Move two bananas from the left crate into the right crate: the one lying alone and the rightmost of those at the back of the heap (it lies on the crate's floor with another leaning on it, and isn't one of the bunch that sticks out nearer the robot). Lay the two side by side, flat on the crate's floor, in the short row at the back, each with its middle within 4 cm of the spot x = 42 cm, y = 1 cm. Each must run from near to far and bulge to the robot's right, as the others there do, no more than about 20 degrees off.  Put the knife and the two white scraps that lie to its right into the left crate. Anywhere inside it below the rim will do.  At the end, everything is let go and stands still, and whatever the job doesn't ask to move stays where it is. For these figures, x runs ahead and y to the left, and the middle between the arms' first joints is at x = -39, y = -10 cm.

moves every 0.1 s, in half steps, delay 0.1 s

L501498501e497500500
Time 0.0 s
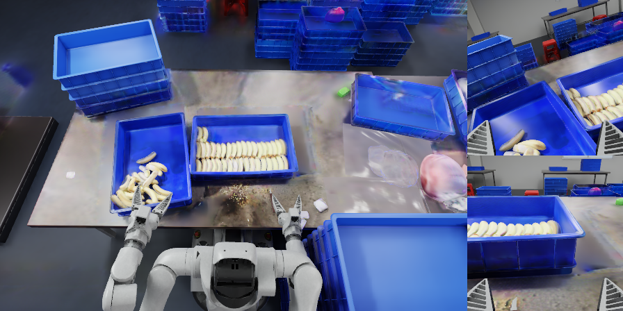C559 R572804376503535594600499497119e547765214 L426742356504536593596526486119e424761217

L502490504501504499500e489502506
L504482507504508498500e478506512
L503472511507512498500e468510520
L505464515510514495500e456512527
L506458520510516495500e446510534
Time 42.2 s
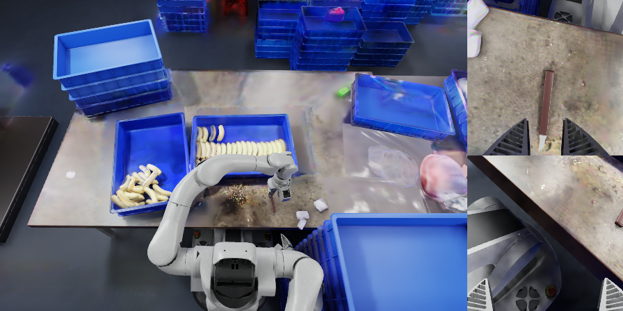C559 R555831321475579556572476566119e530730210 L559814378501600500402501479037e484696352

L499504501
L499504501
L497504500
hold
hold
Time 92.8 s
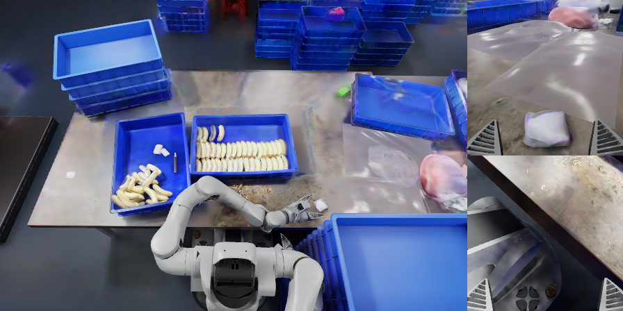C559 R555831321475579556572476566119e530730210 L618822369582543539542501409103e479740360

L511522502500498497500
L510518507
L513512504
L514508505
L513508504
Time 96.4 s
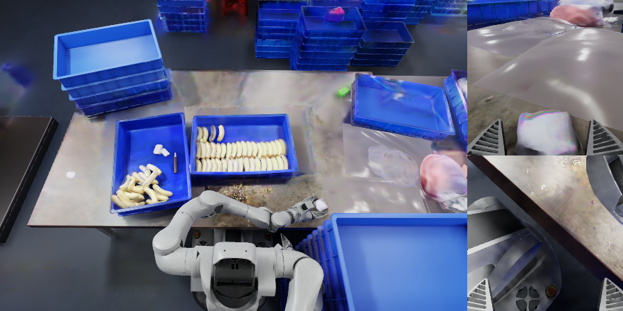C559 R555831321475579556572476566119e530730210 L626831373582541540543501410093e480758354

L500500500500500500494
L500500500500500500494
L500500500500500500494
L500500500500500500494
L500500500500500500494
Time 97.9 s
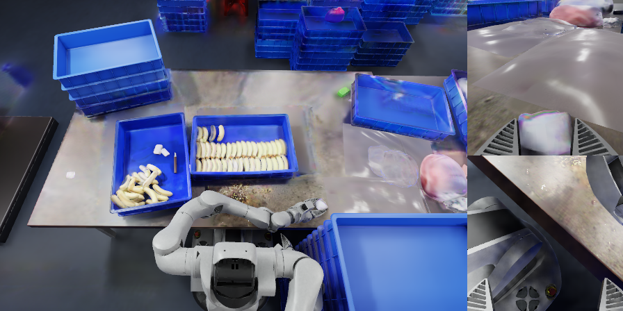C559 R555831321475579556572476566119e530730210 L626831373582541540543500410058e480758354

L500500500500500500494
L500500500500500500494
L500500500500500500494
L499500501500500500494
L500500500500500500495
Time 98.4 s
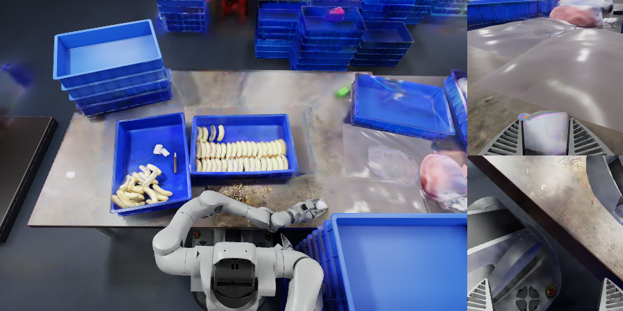C559 R555831321475579556572476566119e530730210 L626831373582541540543500410050e480758354

L500500500500500500495
L500500500500500500507
hold
hold
hold
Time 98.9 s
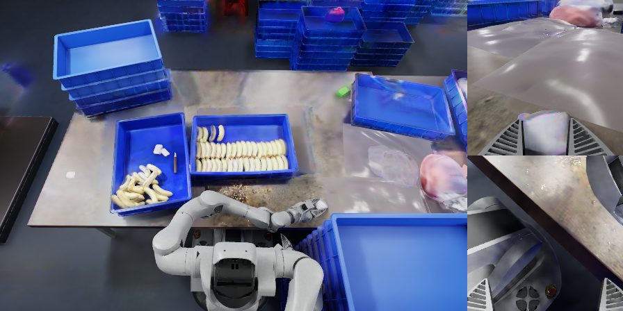C559 R555831321475579556572476566119e530730210 L626831373582541540543500410050e479757354

L494466500
L489432503
L461412521
L433414536
L415420550
L410422553
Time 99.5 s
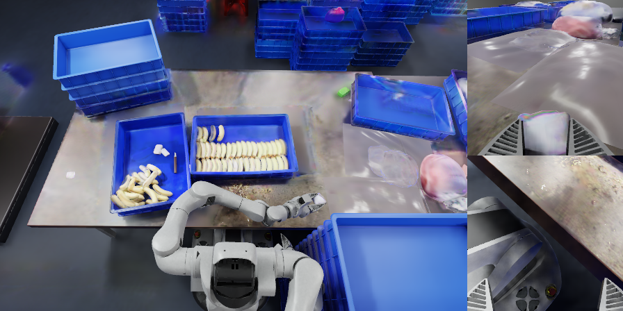C559 R555831321475579556572476566119e530730210 L618815376583541539543499410050e469749362

L409424554
L409422554
L410422553
L410422553
L409422554
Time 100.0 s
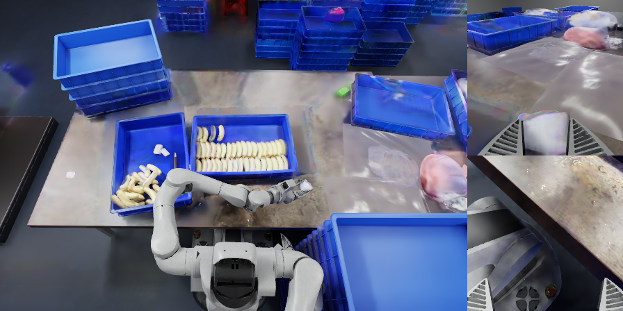C559 R555831321475579556572476566119e530730210 L596797387583541539543500410050e445734368

L409422554
L421432547
L433444539
L463468523
L486486512
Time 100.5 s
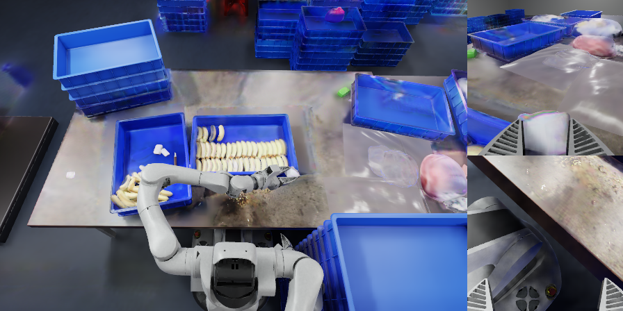C559 R555831321475579556572476566119e530730210 L578781397582541540543500410050e426721365

hold
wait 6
L489506515499498501500e496496499
L457524555499488504500e484488493
L409546615497476509500e471478487
L357550671497464509500e457468479
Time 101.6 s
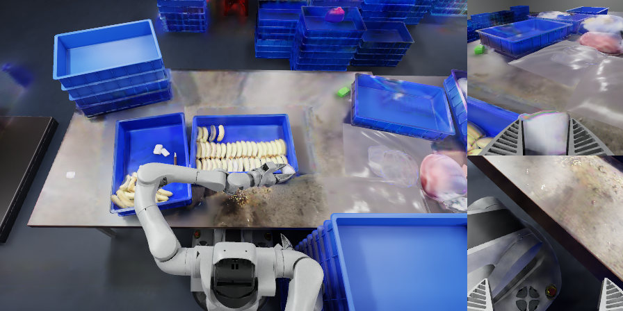C559 R555831321475579556572476566119e530730210 L572785404579543543547500412049e422719363

L304546711500452508500e444462469
L248534732502444507500e436458460
L333508647503464503500e458472472
L301492646504460501500e453474465
L217502663503446500500e440474453
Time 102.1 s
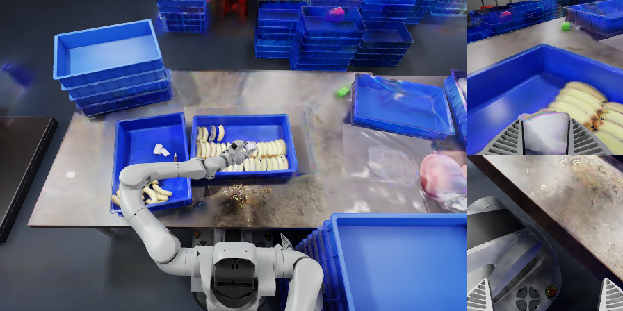C559 R555831321475579556572476566119e530730210 L526797446557549566575503434049e410711356

L282490625506458500500e455480463
L276470606508460497500e456484459
L205482600507450496500e446486447
L272478575508460497500e459492459
L291464551510464495500e463494457
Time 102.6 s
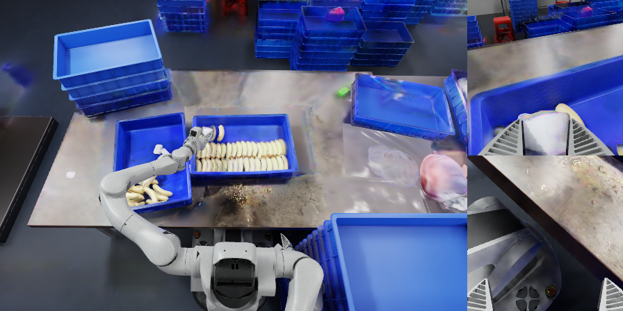C559 R555831321475579556572476566119e530730210 L463798474527547584595503468049e398708345

L252480534508460494500e459498451
L232480524510456495500e457502446
L301474508510466495500e469504457
L380482500507480496500e481502474
L449488502504492498500e492500488
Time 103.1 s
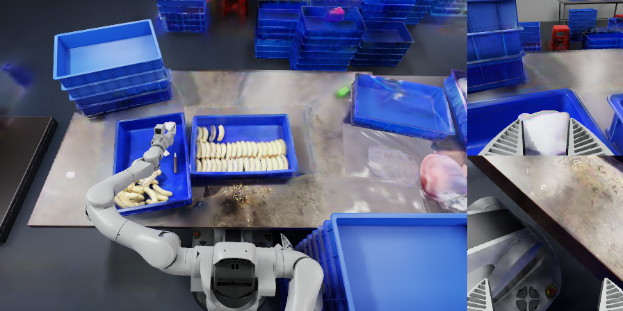C559 R555831321475579556572476566119e530730210 L412795478503542591600501497049e390708336

L486490503
L496496502
L496500502
hold
hold
hold
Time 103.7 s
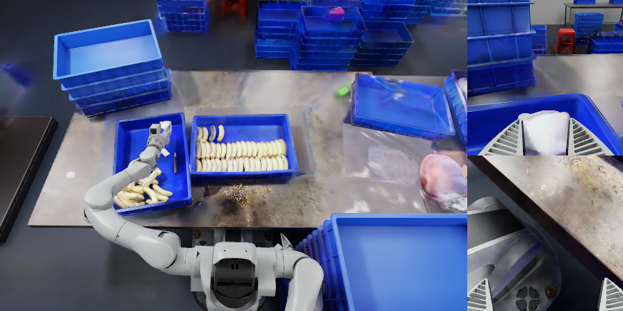C559 R555831321475579556572476566119e530730210 L408794479501541591600500499049e389708335

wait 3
L501512501
L500524503
L500534503
L502536504
L503536503
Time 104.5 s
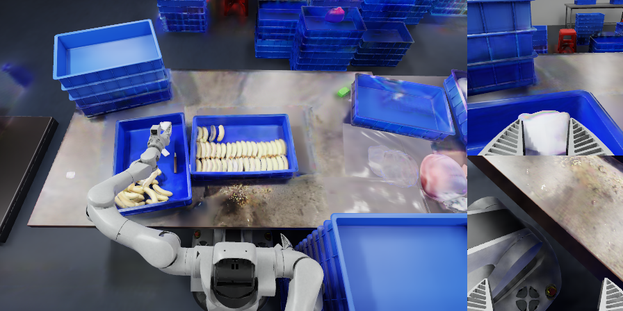C559 R555831321475579556572476566119e530730210 L407797480500540592600501499049e391710337

L501532501
L501532501
L502532504
L502536504
L501536501
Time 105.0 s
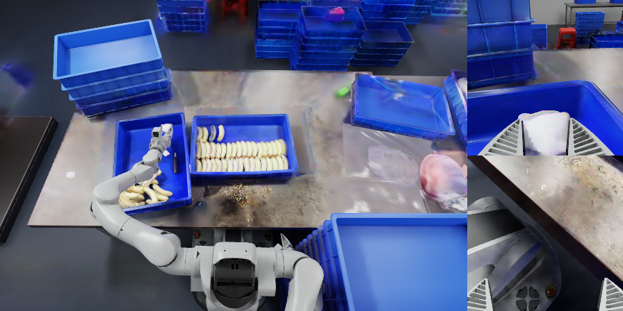C559 R555831321475579556572476566119e530730210 L407804481500540592600501499049e393713341

L501538501
L500536503
L500538503
L501536501
L503536503
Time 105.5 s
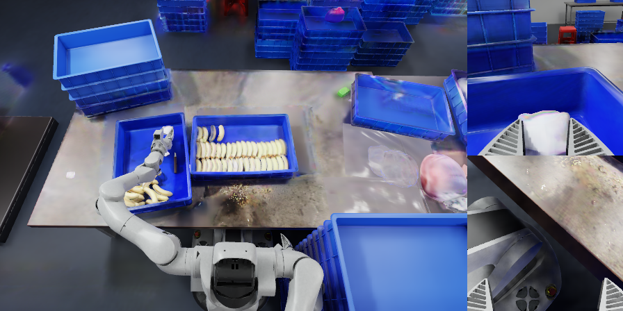C559 R555831321475579556572476566119e530730210 L407811482500540592600501499049e396718345

L503534503
L500536503
L500536503
L500538503
L501536501
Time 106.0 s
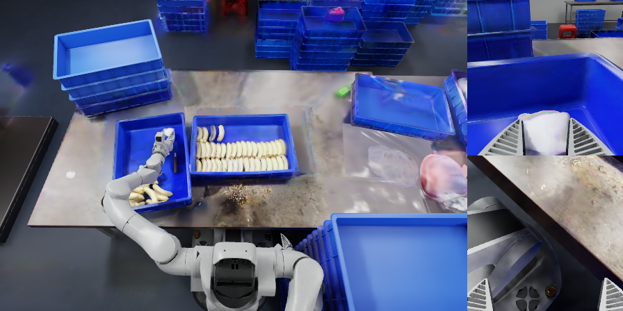C559 R555831321475579556572476566119e530730210 L407819484500540592600501499049e399723349

L501532501
L501530501
L501526501
L501526501
L501516499499500499528
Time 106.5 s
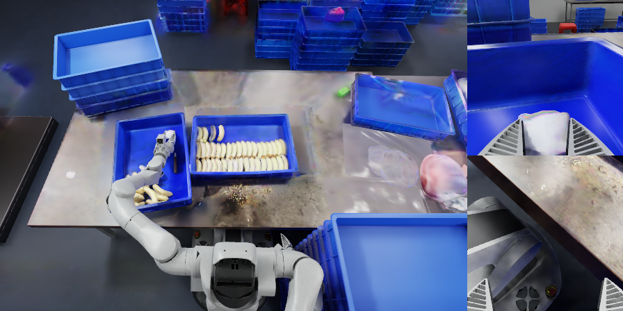C559 R555831321475579556572476566119e530730210 L407825485500540591600501499049e401727351

L500508497499500499528
L500504497499500499518
hold
hold
hold
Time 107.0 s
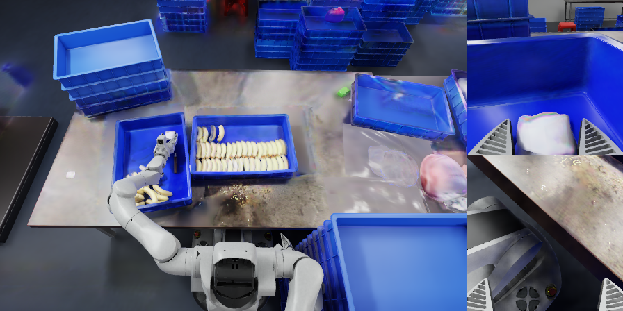C559 R555831321475579556572476566119e530730210 L408826485501541591600501499075e402728351

hold
L500474500
L500446500
L499408499
L500390494
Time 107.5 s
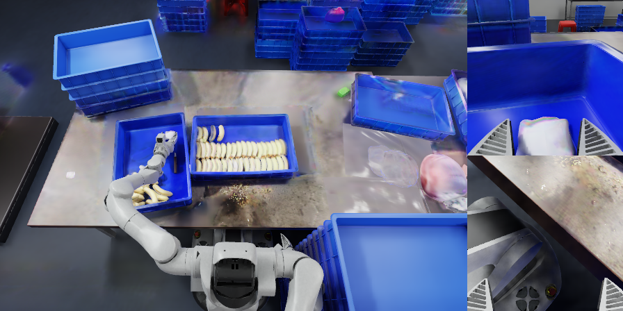C559 R555831321475579556572476566119e530730210 L408821484501542591600500499075e399723349

L499382483
L499384472
L499386466
L499384466
L499400472
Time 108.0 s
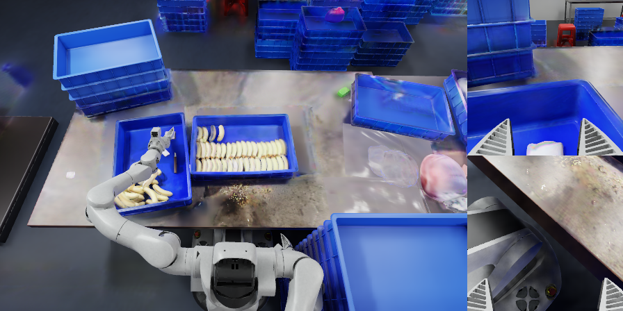C559 R555831321475579556572476566119e530730210 L408798476501543590600501499075e389709335

L499416477
L500450489e489484471
L499474499e500488492
L500482506
L502488504
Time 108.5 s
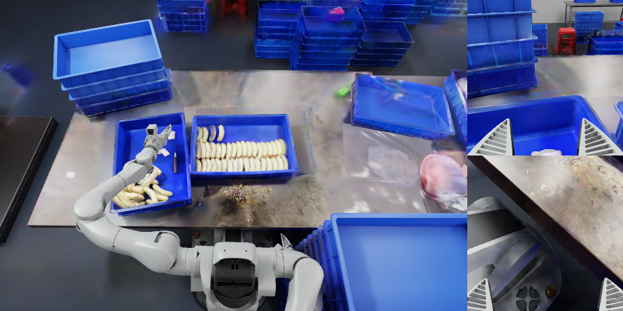C559 R555831321475579556572476566119e530730210 L407786472501542591600500499075e385705324

L501494501
L501496501
hold
hold
hold
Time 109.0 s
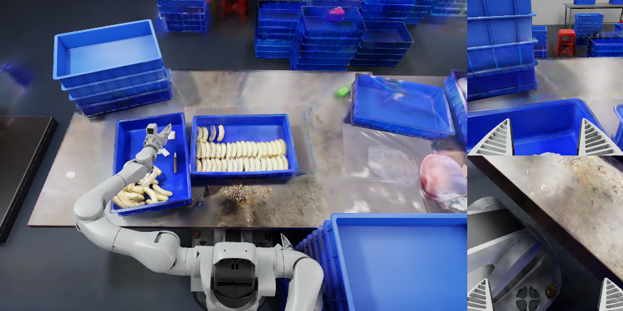C559 R555831321475579556572476566119e530730210 L407785472501541591600500499075e385705324

hold
hold
hold
hold
hold
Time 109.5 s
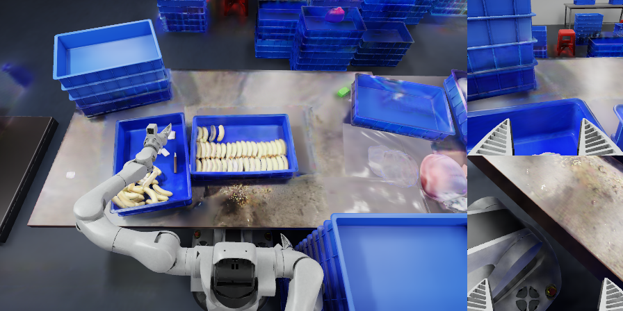C559 R555831321475579556572476566119e530730210 L407785472501541591600500499075e385705324

hold
hold
hold
hold
hold
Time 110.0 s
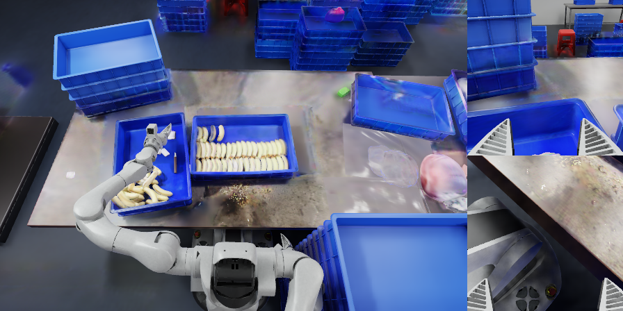C559 R555831321475579556572476566119e530730210 L407785472501541591600500499075e385705324

done
